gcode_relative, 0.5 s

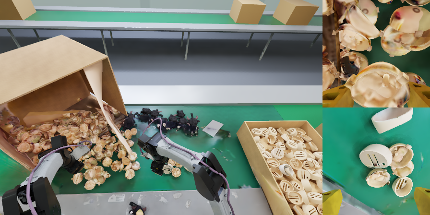R 290 -51 111, 11 -25 -96, 86 -46 22, 78. L 307 423 97, 30 11 -95, -53 -80 -27, 51. Camera -66 2 907, 69 -5 -72, -4 -100 3

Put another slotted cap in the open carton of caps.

T1 G91 G1 X4.6 Y-16.1 Z-56.1 A-2.0 B1.2 C5.3 S78.5
T2 G91 G1 X1.6 Y0.5 Z-25.2 A0.0 B0.2 C-0.3 S21.8
